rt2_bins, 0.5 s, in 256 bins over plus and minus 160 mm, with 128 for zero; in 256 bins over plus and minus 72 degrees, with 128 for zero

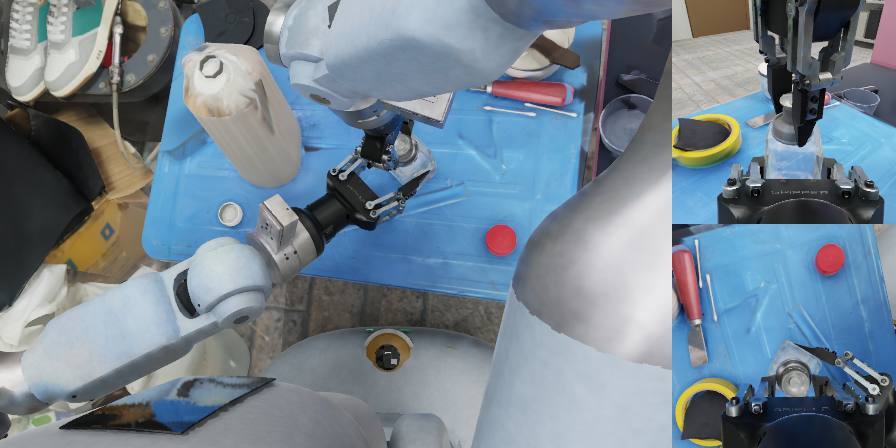R 390 -86 564, 0 0 -100, -93 37 0, 40. L 389 -91 514, 59 -66 -47, -74 -67 0, 54. Camera 143 -212 1333, 19 26 -95, 1 -96 -26

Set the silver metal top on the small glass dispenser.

0 127 127 128 128 128 121 192 128 128 128 128 128 128 169
